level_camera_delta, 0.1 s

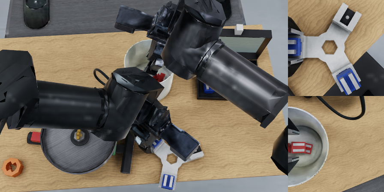R 18 766 413, -30 95 5, 21 1 98, 39. L 27 863 233, 13 99 -12, -67 0 -74, 40. Camera 895, 0 92 39, 100 0 0

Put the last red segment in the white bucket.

R511460498503503502501 L500500500500500500461
